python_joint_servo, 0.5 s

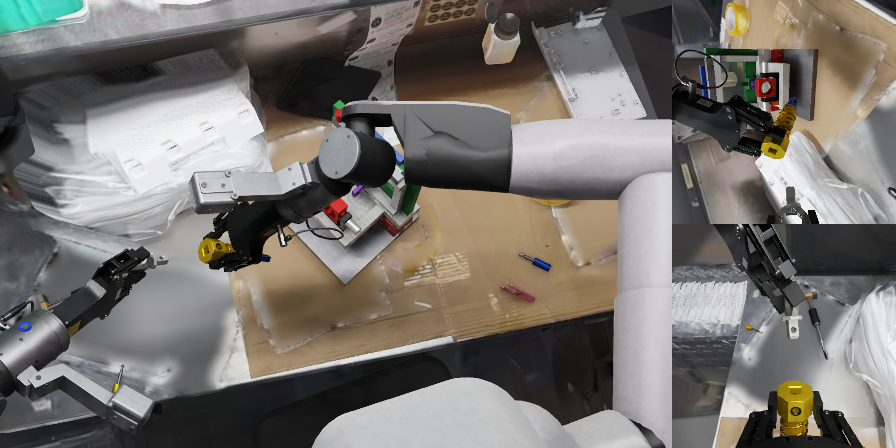R joints 84 30 -95 -95 74 32 23, 395 130 214, 1 76 -66, 99 -9 -9, 32. L joints 8 116 20 -115 13 -30 7, 395 231 251, 48 -66 -58, -28 51 -81, 31. Camera 108 61 1099, 29 -10 -95, -34 -94 0
right.servo_j([1.468, 0.522, -1.654, -1.658, 1.289, 0.554, 0.404])
right.gripper.move(0.032)
left.servo_j([0.137, 2.028, 0.344, -2.011, 0.228, -0.516, 0.128])
left.gripper.move(0.031)

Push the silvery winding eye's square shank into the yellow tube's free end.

right.gripper.move(0.000)
left.servo_j([0.373, 1.960, -0.130, -2.071, 0.442, -0.515, -0.137])
left.gripper.move(0.000)
